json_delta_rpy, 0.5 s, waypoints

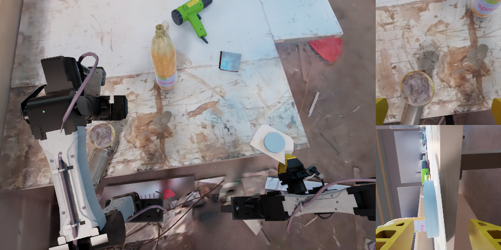R 175 -350 4, 98 16 -12, -12 -1 -99, 48. L 274 273 301, 47 0 -88, -2 -100 -1, 94. Camera -5 49 868, 36 -2 -93, -2 -100 1

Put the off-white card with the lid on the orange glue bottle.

{"right": {"position": {"x": 4.6, "y": 1.5, "z": 6.4}, "rotation": {"roll": 0.6, "pitch": -1.6, "yaw": 0.4}, "grip": 0.49}, "left": {"position": {"x": 0.1, "y": 0.0, "z": 0.1}}}
